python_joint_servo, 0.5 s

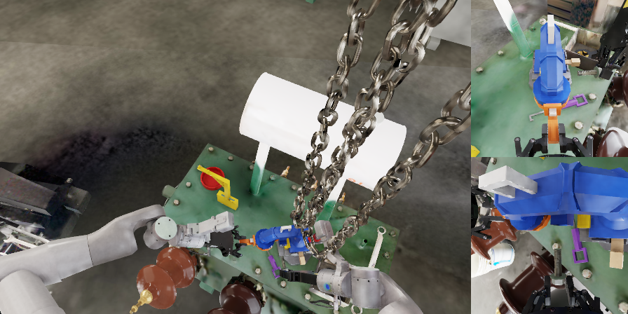R joints 82 46 -102 -96 121 43 -3, 401 -43 118, 2 64 -77, 48 -68 -55, 20. L joints -44 68 68 -111 -58 20 -17, 425 112 129, 43 -71 -55, -85 -53 1, 14. Camera 149 0 1107, 47 22 -86, 43 -90 0
right.servo_j([1.426, 0.795, -1.788, -1.667, 2.118, 0.752, -0.057])
right.gripper.move(0.020)
left.servo_j([-0.776, 1.185, 1.184, -1.937, -1.020, 0.342, -0.297])
left.gripper.move(0.014)

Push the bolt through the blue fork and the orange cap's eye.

right.servo_j([1.408, 0.774, -1.760, -1.601, 2.145, 0.770, -0.036])
right.gripper.move(0.000)
left.servo_j([-0.724, 1.194, 1.193, -1.914, -1.007, 0.213, -0.299])
left.gripper.move(0.000)
